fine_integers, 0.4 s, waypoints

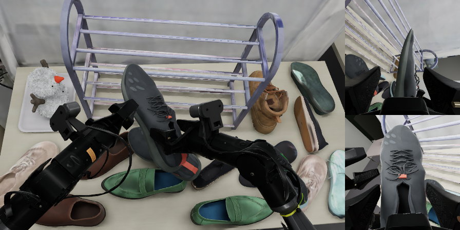R 262 -54 425, 54 68 -50, 45 -73 -52, 87. L 283 55 457, 77 -47 -43, 14 -54 83, 82. Camera -3 6 1046, 43 -10 -90, -5 -99 9
26239,-5381,42473,-22221,-2953,-9320,8703,28254,5484,45673,20327,6555,8745,8160

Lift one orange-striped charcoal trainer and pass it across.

25504,-4140,41273,-22316,-3306,-8674,4644,28187,5452,45714,20331,6569,8734,8058
